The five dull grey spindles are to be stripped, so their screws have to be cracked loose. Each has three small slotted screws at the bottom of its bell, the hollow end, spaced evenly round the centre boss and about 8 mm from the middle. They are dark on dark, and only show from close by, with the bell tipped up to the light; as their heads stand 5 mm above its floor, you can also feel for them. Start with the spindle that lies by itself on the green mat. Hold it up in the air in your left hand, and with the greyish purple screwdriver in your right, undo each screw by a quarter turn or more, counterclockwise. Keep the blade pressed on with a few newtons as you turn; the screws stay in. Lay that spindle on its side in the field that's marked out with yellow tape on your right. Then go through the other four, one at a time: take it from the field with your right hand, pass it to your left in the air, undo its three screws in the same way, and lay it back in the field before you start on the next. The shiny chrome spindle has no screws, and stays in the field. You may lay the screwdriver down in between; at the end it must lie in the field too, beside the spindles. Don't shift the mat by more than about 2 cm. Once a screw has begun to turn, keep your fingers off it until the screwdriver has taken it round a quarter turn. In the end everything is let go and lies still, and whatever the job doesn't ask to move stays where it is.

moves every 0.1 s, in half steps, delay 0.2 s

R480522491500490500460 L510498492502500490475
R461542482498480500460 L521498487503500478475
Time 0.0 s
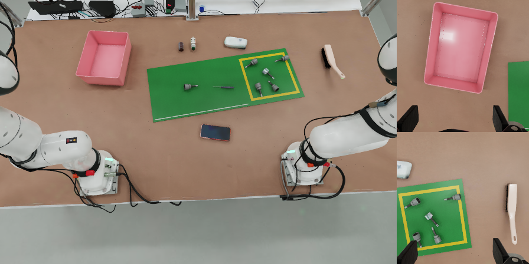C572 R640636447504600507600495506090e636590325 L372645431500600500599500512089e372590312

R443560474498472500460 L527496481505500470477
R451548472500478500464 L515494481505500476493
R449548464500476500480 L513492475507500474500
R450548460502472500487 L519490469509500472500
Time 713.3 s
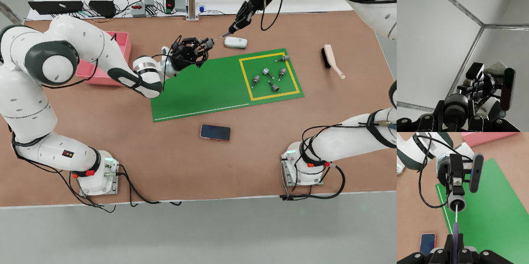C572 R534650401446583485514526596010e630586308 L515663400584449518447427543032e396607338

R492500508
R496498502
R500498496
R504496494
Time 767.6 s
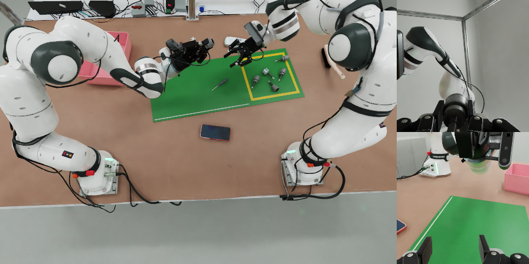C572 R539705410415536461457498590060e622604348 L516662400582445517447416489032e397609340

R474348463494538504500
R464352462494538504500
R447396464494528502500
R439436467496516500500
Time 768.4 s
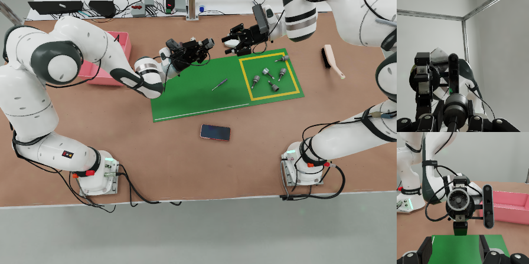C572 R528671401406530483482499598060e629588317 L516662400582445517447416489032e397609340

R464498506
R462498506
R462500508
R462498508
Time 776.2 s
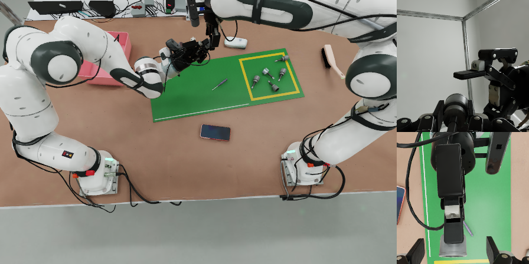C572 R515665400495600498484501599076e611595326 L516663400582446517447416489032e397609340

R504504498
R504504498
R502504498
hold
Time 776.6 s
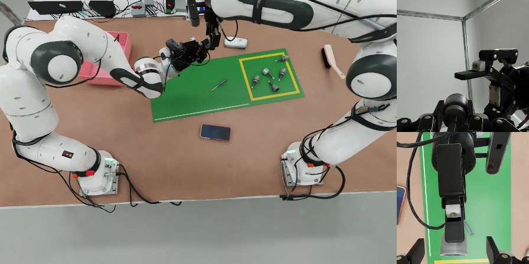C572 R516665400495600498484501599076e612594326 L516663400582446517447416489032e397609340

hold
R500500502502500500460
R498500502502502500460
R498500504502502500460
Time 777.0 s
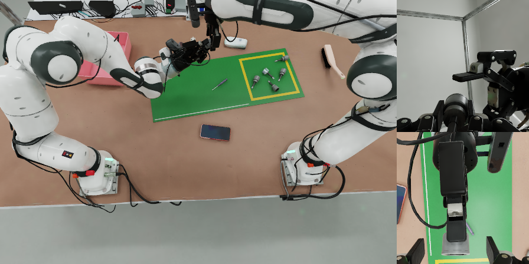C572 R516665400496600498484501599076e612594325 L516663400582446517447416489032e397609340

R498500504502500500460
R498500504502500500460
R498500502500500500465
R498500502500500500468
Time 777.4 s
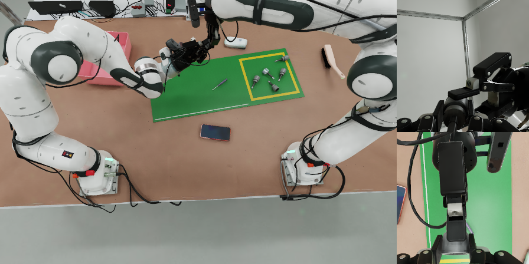C572 R516665400495600499484501599034e612594325 L516663400582446517447416489032e397609340

R498500502500500500468
R498500502500500500468
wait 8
L500500500500500500532
L500500500500500500532
L500500500500500500532
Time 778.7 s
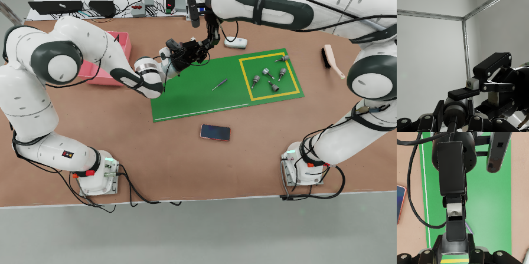C572 R516665400495600499484500599033e612594325 L516663400582446517447416489032e397609340

L500500500500500500523
L500500500500500500511
hold
hold
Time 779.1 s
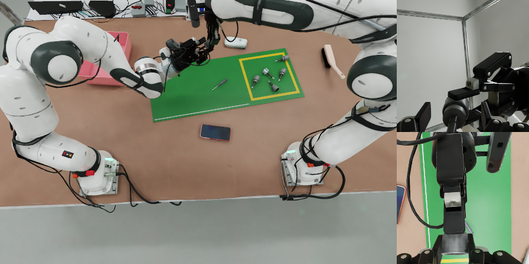C572 R516665400496600499484500599033e612594325 L516663400582446517447416489064e397609340

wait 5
R524482505500498500490
R550466508500498498490
R574452509500496496490
R568456503500494496490
R580454501500492494490
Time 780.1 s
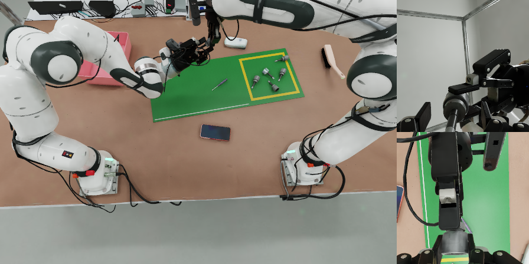C572 R518664402496600499485500599033e612594325 L516663400582446517447416489064e397609340

R588456500500490494490
R600458502498490492490
R604488510498494498490
R601518516500500502490
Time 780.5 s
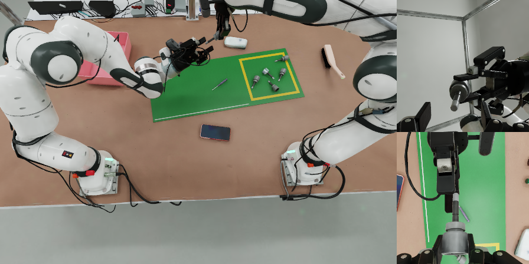C572 R527657404498600500484499599033e615592323 L516663400582446517447416489064e397609340

R599544516498504508490
R590562514498506512490
R584568510497508514490
R580568507497508516490
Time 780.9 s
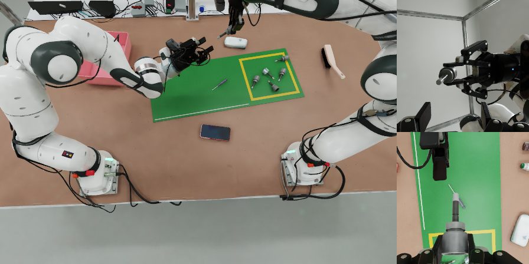C572 R539658411498600501486498599033e620591321 L516663400582446517447416489064e397609340

R560548495498504512490
R558546494498504512490
R558548496497506514490
R564554505497508516490
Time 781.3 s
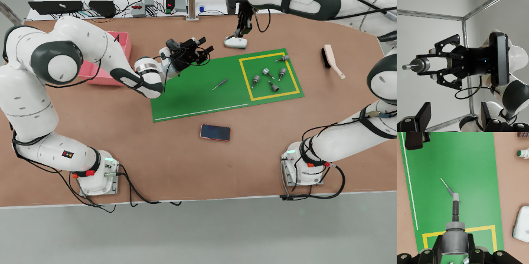C572 R549668416494600501492498600033e623589319 L516663400582446517447416489064e397609340

R556542498497504514490
R560546501499506514490
R560546501499506514490
R564554505499508516490
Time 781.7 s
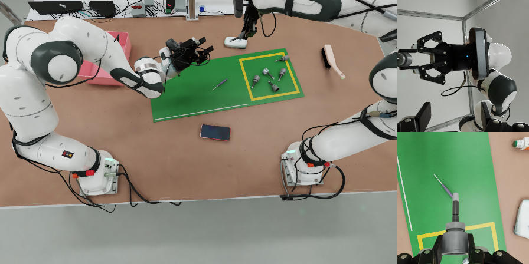C572 R556676421490600502497498600033e625589319 L516663400582446517447416489064e397609340

R554540496499504514490
R556542498499506514490
R556546502499506514490
R562554507499508516490
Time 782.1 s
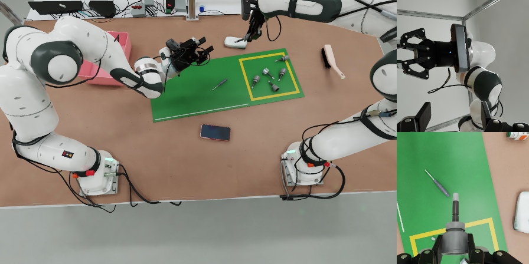C572 R563684425486599503502498600033e626589320 L516663400582446517447416489064e397609340

R550542502499506514490
R552548506499506514490
R552552510499506514490
R557562516499508516490
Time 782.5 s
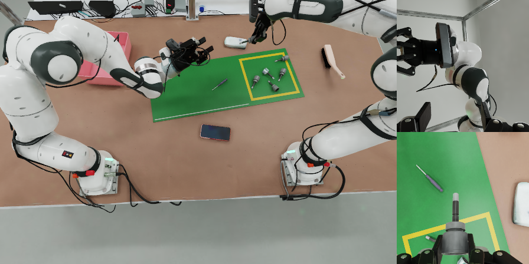C572 R571690428482598504507498600033e628589320 L516663400582446517447416489064e397609340

R546550510498506512490
R549554514498506512490
R549554516499508514490
R555560520501510516490
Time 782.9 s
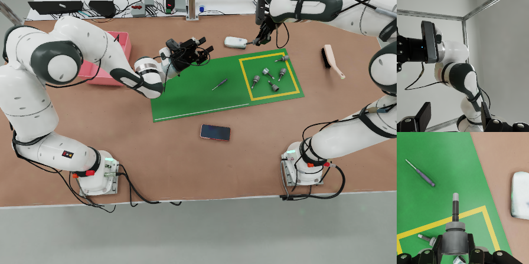C572 R579698432478597504512498599033e628590323 L516663400582446517447416489064e397609340

R546548512501506514490
R546554510499508514490
R544560512499508514490
R547568516501510516490
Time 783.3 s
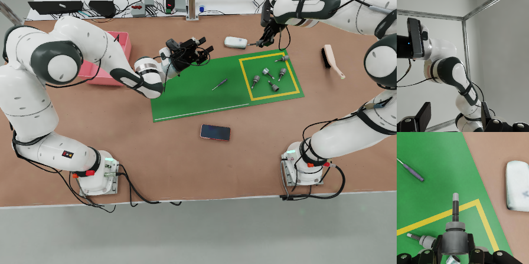C572 R586706437474596506517499599033e628591328 L516663400582446517447416489064e397609340

R540554508501508512490
R534564503501510512490
R524572499503514512490
R520578497503514514490
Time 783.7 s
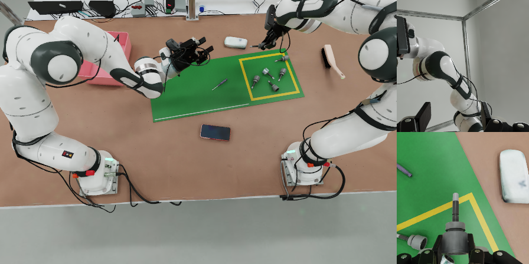C572 R591715440469595507522500597033e628594334 L516663400582446517447416489064e397609340

R520566493504512510490
R516560491504510510490
R510548488504510510490
R507540486504508510490
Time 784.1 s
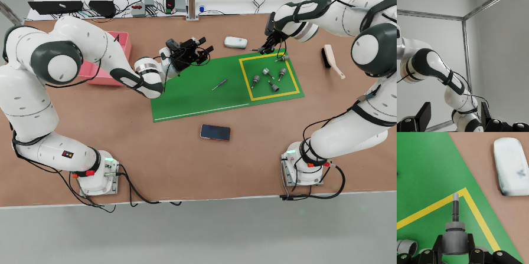C572 R594725442466593510529500596033e628597339 L516663400582446517447416489064e397609340

R507536484504506508490
R507530484502506508490
R507524484502506506490
R509520484502504506490
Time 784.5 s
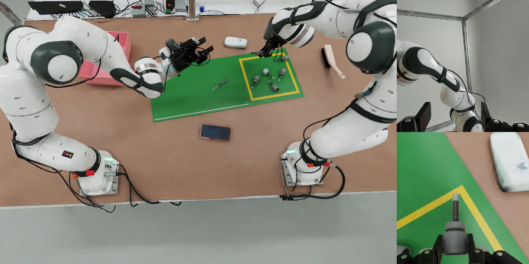C572 R594732443464592512533500594033e627599343 L516663400582446517447416489064e397609340

R509518484504504506490
R509518484504504506490
R511518484504504506490
R511512484
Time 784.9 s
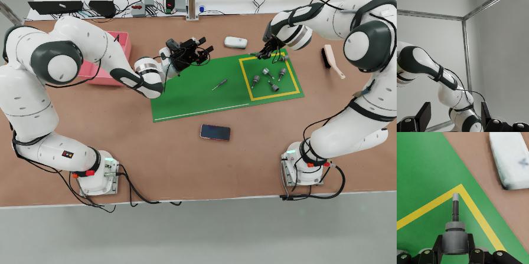C572 R593736443462592513535501594033e627600345 L516663400582446517447416489064e397609340

R511506484
R509502484
R509498484
R509498484
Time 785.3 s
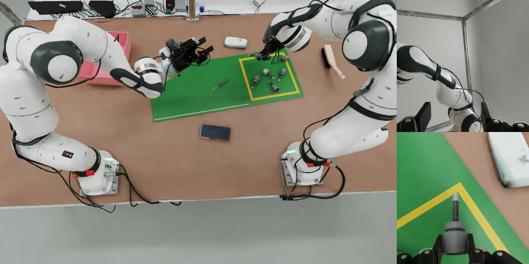C572 R594738443462591514537501593033e627601346 L516663400582446517447416489064e397609340

R509498484
R509496486
R504492488
R500488492
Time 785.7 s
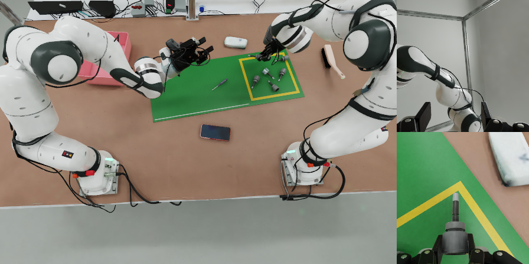C572 R594739442461591515537501593033e628601346 L516663400582446517447416489064e397609340

R498488494
R496492498
R498496498
hold
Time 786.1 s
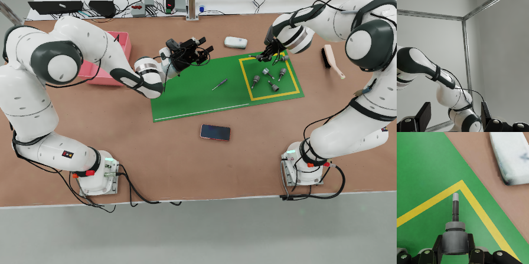C572 R595738441460591515537500593033e628600345 L516663400582446517447416489064e397609340

R500504500
R500504502
R500504502
R500504502
R500504502
R500504502
R500504502
R500504502
R500504502
R500504502
R500504502
R498504502
R498502504
R498500504
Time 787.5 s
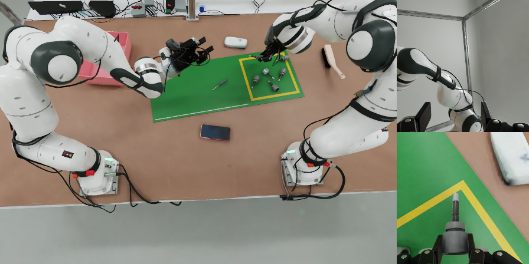C572 R595737440460591515537500593033e628600344 L516663400582446517447416489064e397609340

R498500504
R498514504
R498528504
R498542506
R498552508
R498556512
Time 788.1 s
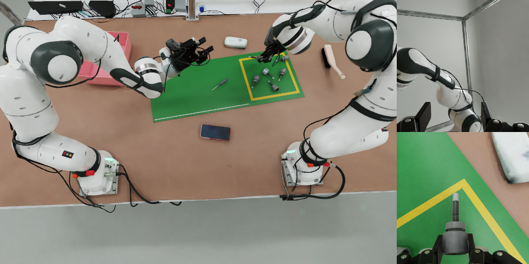C572 R595739440460591515537501593033e628601346 L516663400582446517447416489064e397609340

R496556512
R496544512
R496532512
R498520512
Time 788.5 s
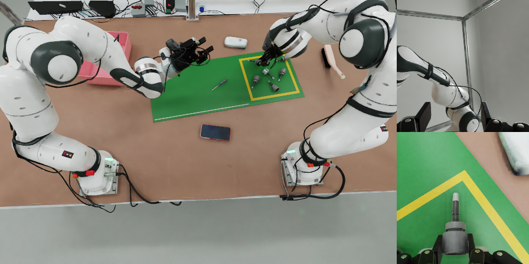C572 R595747439461591514537502593033e627604350 L516663400582446517447416489064e397609340

R498514512
R498512510
R500512510
R500510510
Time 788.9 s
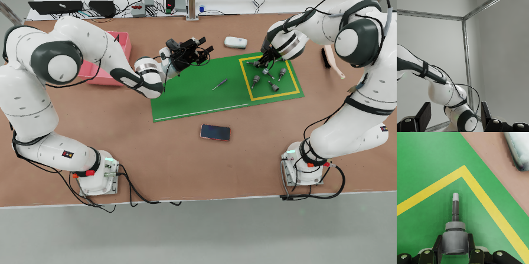C572 R595751440461591514537502593033e627607353 L516663400582446517447416489064e397609340

R500506510
R500502510504498500520
R500500510504498500520
R500500508504498500520
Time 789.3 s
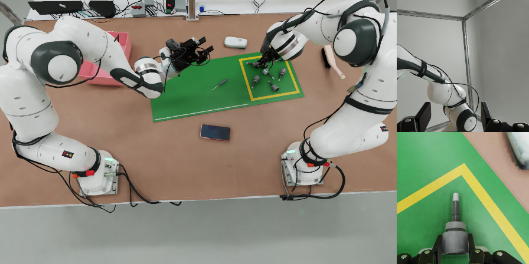C572 R595753440461591514537502593033e626608354 L516663400582446517447416489064e397609340

R500500506502500500512
hold
hold
hold
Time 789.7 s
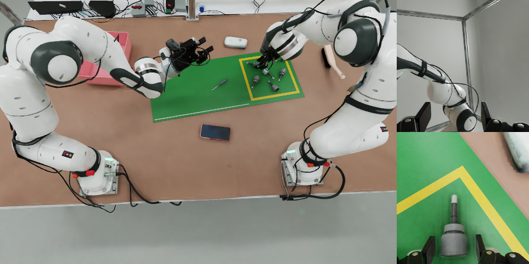C572 R594752441461591515537500593053e627608354 L516663400582446517447416489064e397609340

hold
hold
hold
hold
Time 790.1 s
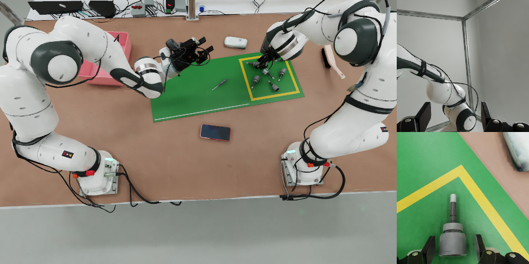C572 R594753441461591515537500593053e627608354 L516663400582446517447416489064e397609340

R500464500500500500508
R500430498500500500508
R500396496500500500507
R502372490
R503360480
R503362470494500498500
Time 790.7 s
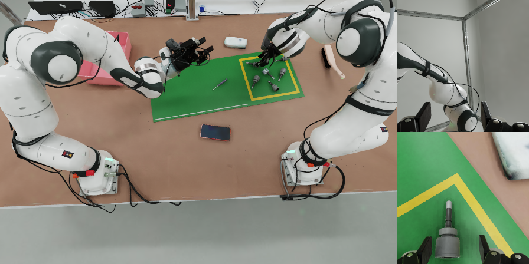C572 R594746444460590517537499593061e628605351 L516663400582446517447416489064e397609340

R506402462494500498500
R506444458492502496500
R508480458492502496500
R508500462492502496500
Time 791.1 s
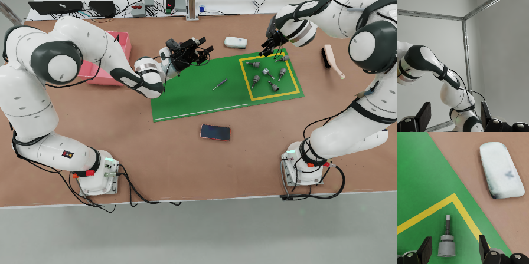C572 R593728446459589518536498593060e629598342 L516663400582446517447416489064e397609340

R507504466492502496500
R507500472492502496500
R505494476494502496500
R503490484
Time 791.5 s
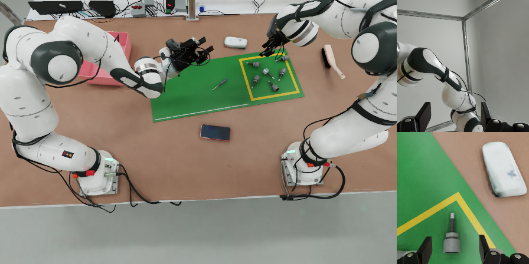C572 R594727443460590517536499593060e629597340 L516663400582446517447416489064e397609340

R500488490
R500492494
R502496498
hold
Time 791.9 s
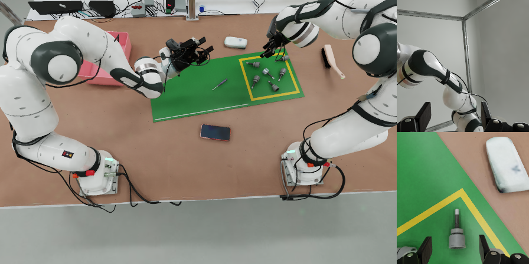C572 R594727441461591515537500593060e628596338 L516663400582446517447416489064e397609340

R500504502
R500504502
R500504504
R500504504
R500504504
R500504504
R500504504
R500504504
R500504504
R500504504
R500504504
R500502504
R500500504
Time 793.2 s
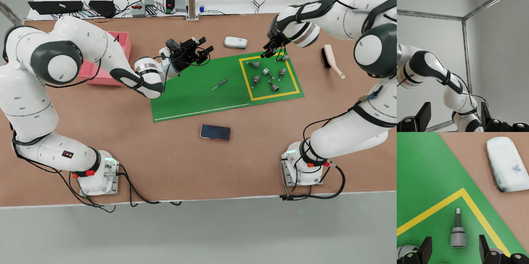C572 R595726440461591515537501593060e629596337 L516663400582446517447416489064e397609340

R500500506
R500500504e500500502
R504500496498502498500e502498498
R511502486494508496500e502496492
R517506471490514494500e505492484
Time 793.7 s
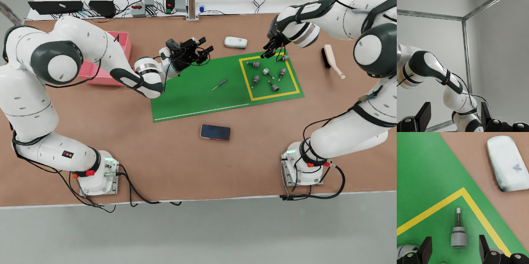C572 R595727440461591515537501593060e629596338 L516663400582446517447416489064e397609340

R526508455486520493500e507486476
R533508437484524489500e509482464
R541506422483528487500e512476452
R546500410483530485500e514470441
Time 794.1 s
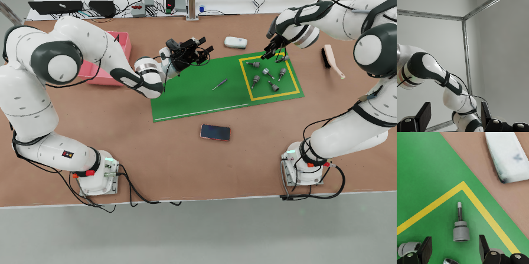C572 R596728438465593512543504590060e629596337 L516663400582446517447416489064e397609340

R548496402483534485500e515468431
R550494396485536483500e517466425
R552494394485538481500e517466423
R553496392487538481500e517468421
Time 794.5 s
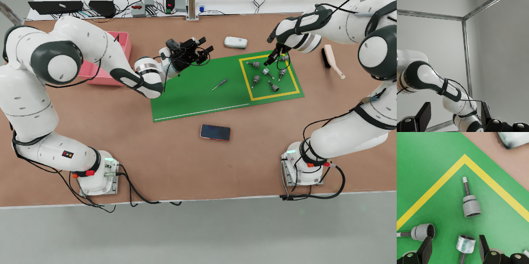C572 R602732428474596507557510582060e630594334 L516663400582446517447416489064e397609340

R552498394489538482500e517470421
R552498396491538482500e517472421
R550498400493536482500e517476423
R546496406497534484500e517478425
